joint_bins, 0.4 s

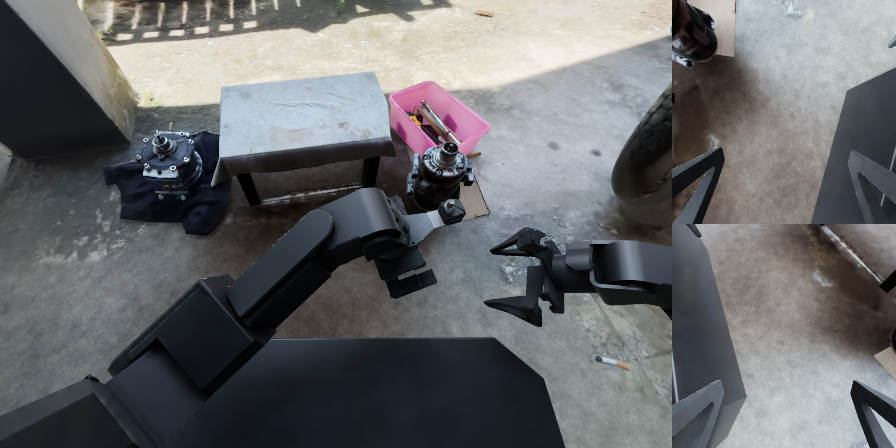R joints 6 46 8 -96 -34 58 35, 398 -253 287, 23 64 -74, 94 -35 -2, 99. L joints 19 -4 -47 99 25 -23 -82, 424 -95 323, 13 -46 -88, -97 -25 -1, 99. Torso joints 320. Base. Camera 220 24 783, 50 0 -87, 0 -100 0

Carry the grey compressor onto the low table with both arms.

128 128 128 128 128 128 128 252 128 128 128 128 128 128 128 253 128 140 118 130
